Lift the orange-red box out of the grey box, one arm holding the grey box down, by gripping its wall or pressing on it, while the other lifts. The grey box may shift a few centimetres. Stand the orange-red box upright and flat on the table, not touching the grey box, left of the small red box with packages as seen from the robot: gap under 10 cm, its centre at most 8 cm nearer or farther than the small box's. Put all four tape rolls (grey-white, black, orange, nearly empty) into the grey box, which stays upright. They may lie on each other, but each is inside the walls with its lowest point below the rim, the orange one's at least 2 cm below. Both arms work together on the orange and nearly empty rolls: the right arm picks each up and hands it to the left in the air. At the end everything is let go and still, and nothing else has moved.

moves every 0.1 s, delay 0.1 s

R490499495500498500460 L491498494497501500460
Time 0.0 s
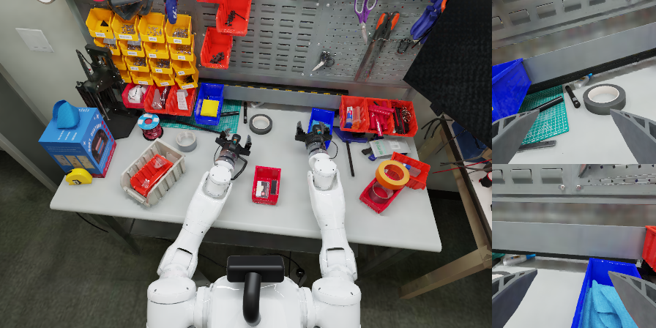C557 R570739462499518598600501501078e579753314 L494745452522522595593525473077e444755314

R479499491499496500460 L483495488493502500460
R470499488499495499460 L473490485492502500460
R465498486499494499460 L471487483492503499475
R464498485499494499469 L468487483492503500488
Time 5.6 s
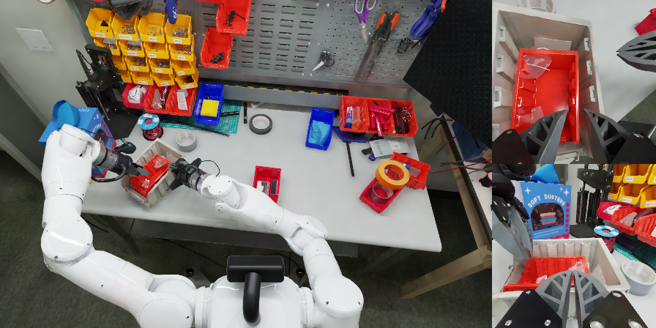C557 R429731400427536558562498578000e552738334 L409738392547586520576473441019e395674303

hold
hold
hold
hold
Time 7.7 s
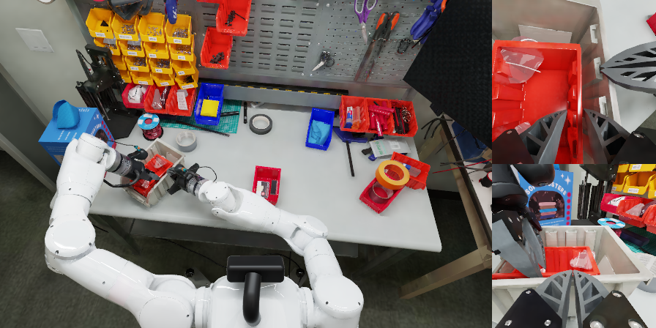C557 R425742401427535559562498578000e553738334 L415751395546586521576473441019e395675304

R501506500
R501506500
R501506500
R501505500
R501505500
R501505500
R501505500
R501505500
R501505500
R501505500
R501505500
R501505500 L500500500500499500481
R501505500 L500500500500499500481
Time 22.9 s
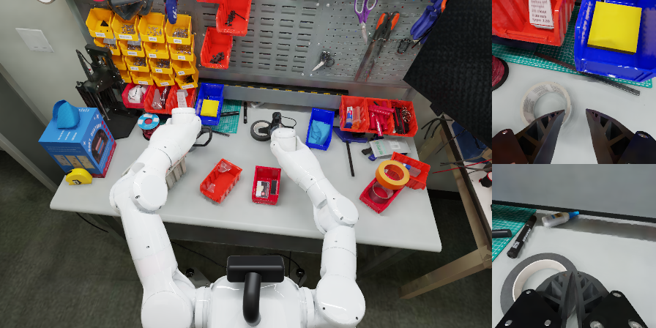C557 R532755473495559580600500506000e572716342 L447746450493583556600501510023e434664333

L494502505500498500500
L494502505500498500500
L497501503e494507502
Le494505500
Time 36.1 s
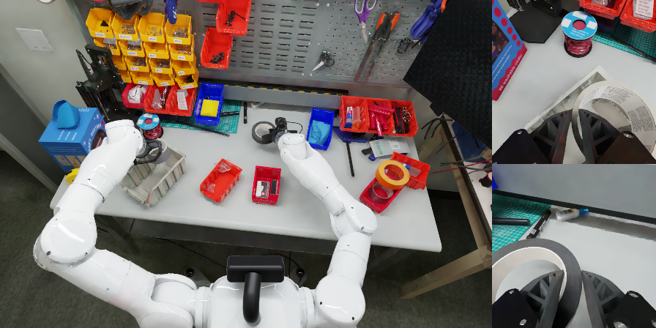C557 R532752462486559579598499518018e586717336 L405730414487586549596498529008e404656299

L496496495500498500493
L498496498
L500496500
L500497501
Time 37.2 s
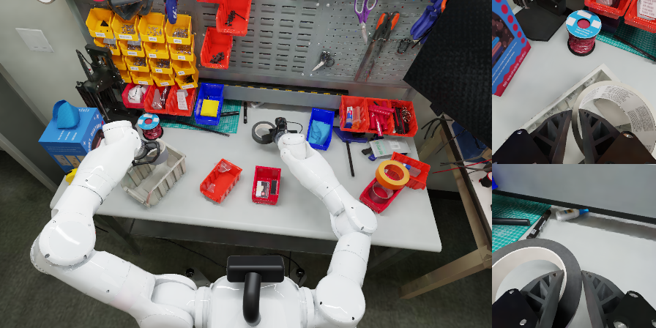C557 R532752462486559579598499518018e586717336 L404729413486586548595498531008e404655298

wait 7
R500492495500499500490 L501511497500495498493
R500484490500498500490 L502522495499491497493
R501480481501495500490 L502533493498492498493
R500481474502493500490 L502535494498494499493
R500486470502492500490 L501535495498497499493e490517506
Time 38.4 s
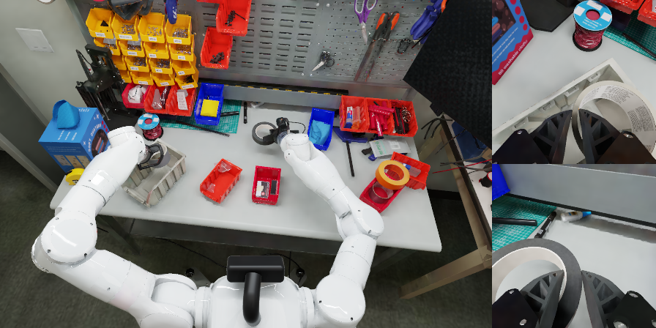C557 R532746456482559578597499523018e591716333 L405737412484587547591494541008e403656299

R497488468501492500490 L500533497e488520505
R499488468501492500490e527489482 L501527499
R498487468501492500490e527486481 L502521499
R501488469501493499490 L501516499
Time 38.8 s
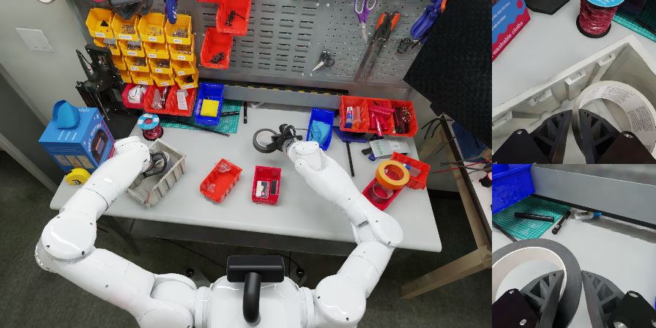C557 R532741443473558577594499534018e602714326 L405749411484587546590494543008e401661301

R498489468501492500490 L501515499
R499488468501492500490 L500514499e495510501
R500488468501492500490 L499514498e494511501
R499492481501495500490 L500509499
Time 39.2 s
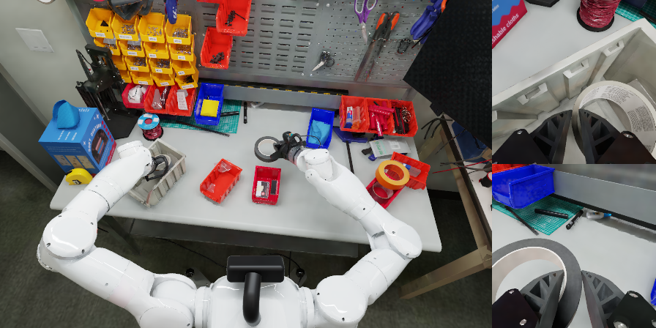C557 R532737430465558574590498544018e611711318 L405754411484587546590495543008e400664302

R500495486501497499490e509489490 L501508500
R499494483501496500490e511487488 L501509501
R501494485501496500490 L500511499
R500496488 L500511499
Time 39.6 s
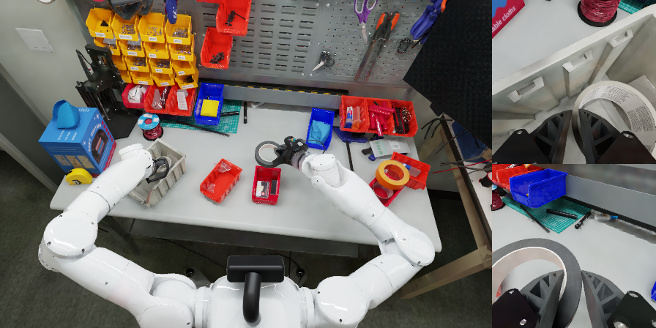C557 R532734423460557572587498549018e616707313 L405758411484588546590494543008e399666303

R500496490500498499490 L500507499
R500496489500497500490 L500503499
R501496494 Le497505499
R501496496 Le497505499
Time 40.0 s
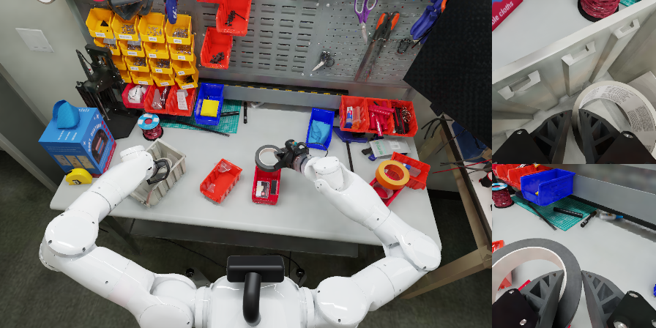C557 R532733419458557571585498553018e618706310 L405760411484588546590494543008e399666303

R500496494501499500490
R501496494501498500490e505491493
R501497494e504490494
R501498494500499499490
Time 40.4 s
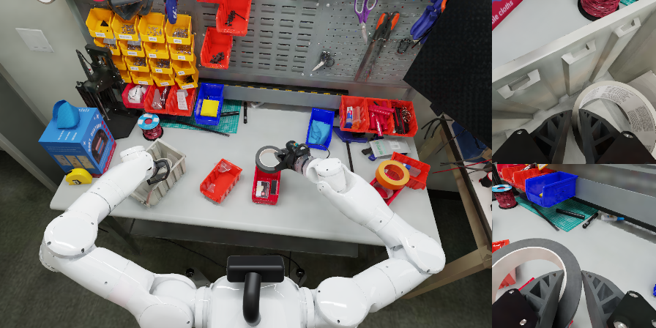C557 R532732416457556570584497554018e619704308 L405760411484588545590494543008e398667303

R500498493500498499490
R500498496
hold
hold
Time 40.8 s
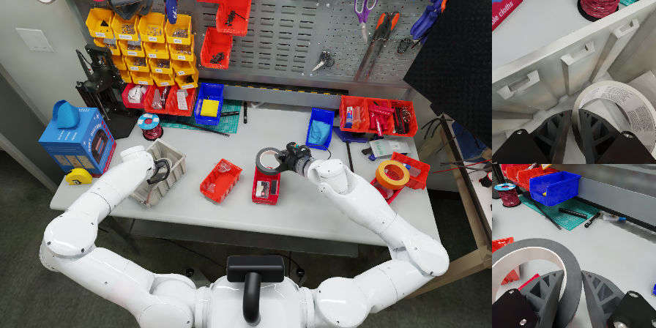C557 R532731414456557570583497555018e620703306 L405760411484588546590495543008e398667303

hold
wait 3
L500500500500500500514
L500500500500500500512
L500500500500500500509
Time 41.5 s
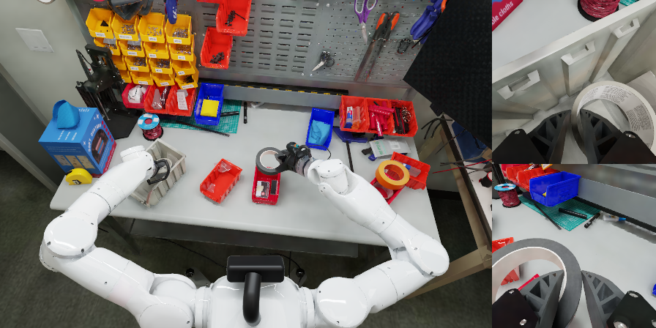C557 R532731414456557570583497555018e620703306 L405760411484588546590495543014e398667303

hold
hold
hold
L500489499
L500477499
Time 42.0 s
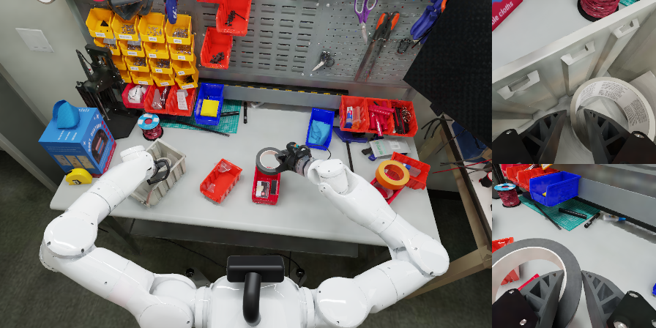C557 R532731414456557570583497555018e620703306 L405759410484588545590495543019e398667303

L501459500
L501447501
L505443503502501500500e499494489
L509446503502503500500e499496492
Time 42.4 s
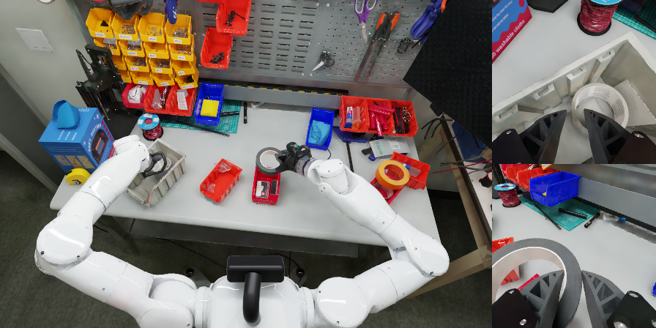C557 R532731414456557570583497555018e620703306 L405744409484588544590496542019e398664300

L522465502503507499500
L530479503503509500500
L535492501502511500500
L536494502502511501500
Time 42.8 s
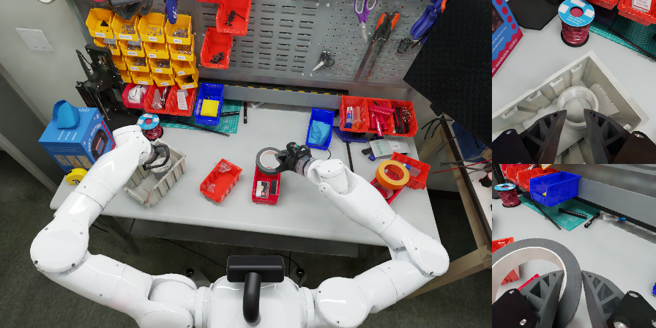C557 R532731414456557570583497555018e620703306 L414732410488587548594494533019e398662298

L537496501501512501500
L538496501501512501500e501501505
L537497501501511500500e501502505
L537498500501512500500
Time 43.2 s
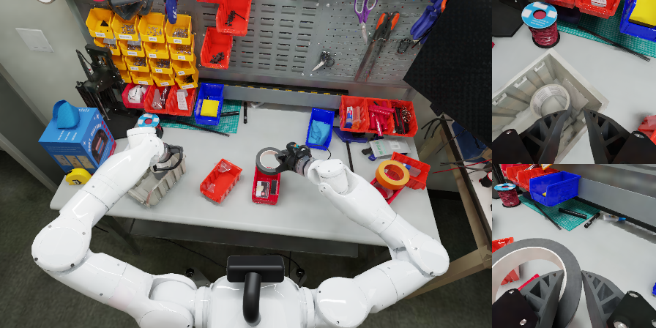C557 R532731414456557570583497555018e620703306 L429730410495586551598495517019e399662299

L536498500502512501500
L537497500502512501500
L537497501501511500500
L537498501501511500500
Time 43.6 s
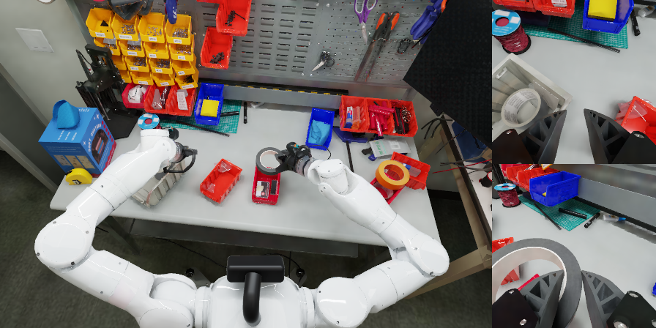C557 R532731414456557570583497555018e620703306 L443729410504584553600496500019e401661301

L537498500501512501500
L537498500501512501500
L537497501502512501500
L537498500501512501500
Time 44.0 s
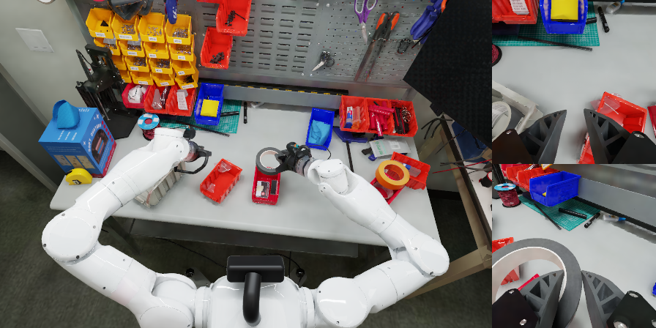C557 R532731414456557570583497555018e620703306 L458727411512583554599497483019e404659305

L537499499501511501500
L536498501501511500500
L537498500501512500500
L536497501502511501500
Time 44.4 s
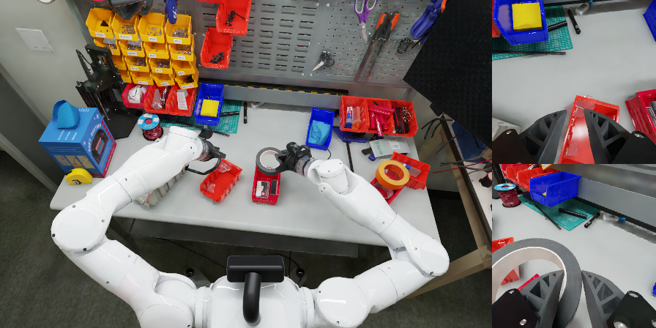C557 R532731414456557570583497555018e620703306 L473726411520582553594498467019e408658309

L537497500501511501500
L537497500501512500500
L536498501501512500500
L536499501501511501500e518493512
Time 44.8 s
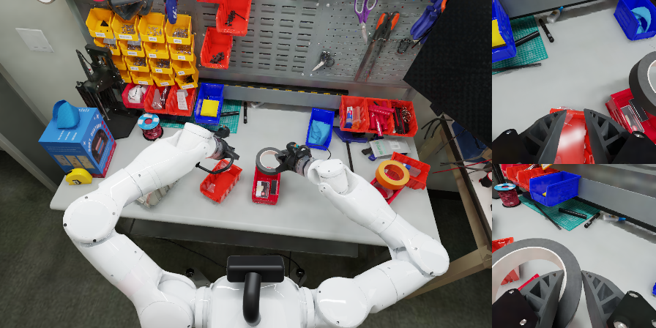C557 R532731414456557570583497555018e620703306 L487725411528581551588500452019e413657314

L537498501501511501500e520492512
L535497501502511501500
L531498501502510500500
L528499500501508500500
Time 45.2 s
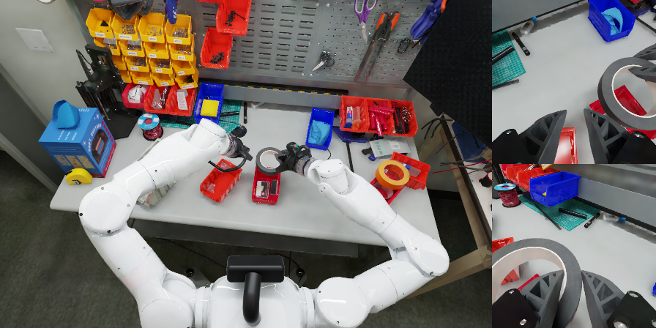C557 R532731414456557570583497555018e620703306 L501724411535581547579502438019e420655319

L516499500500504500500e513493503
L511499500500503500500e512491500
L509498501501503501500
L512498501501504501500
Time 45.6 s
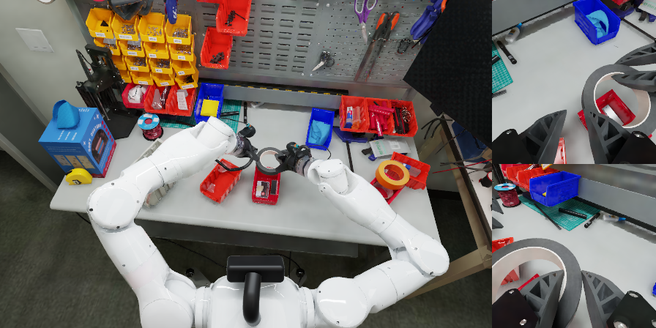C557 R532731414456557570583497555018e620703306 L508724411538581545574502433019e424654321

L513499500500504500500
L508500500
L507500500500502500500e509493499
L508499500501503500500e511491498
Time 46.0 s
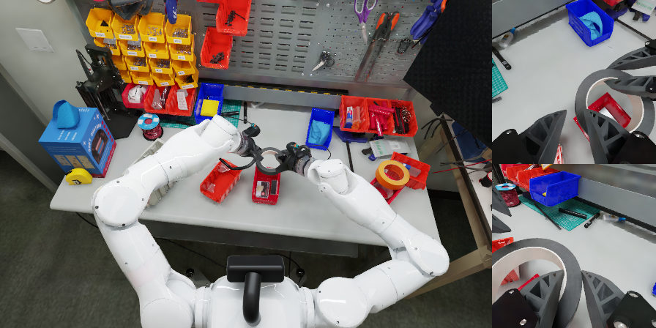C557 R532731414456557570583497555018e620703306 L512723411540580544571503430019e427653322

L507498501
L507499501500502501500
L509499500500503500500
L509499500
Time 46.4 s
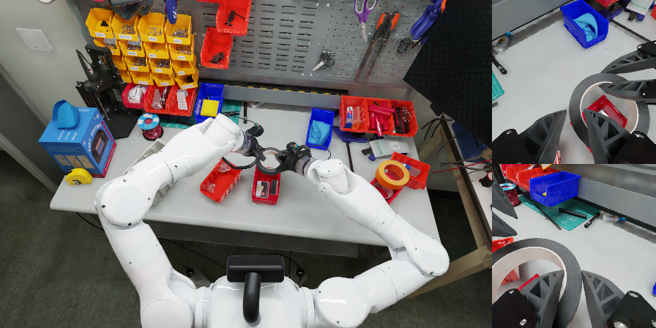C557 R532731414456557570583497555018e620703306 L515723412541580543569504427019e430651322

L506500500
L504500500e506494498
Le505495498
hold
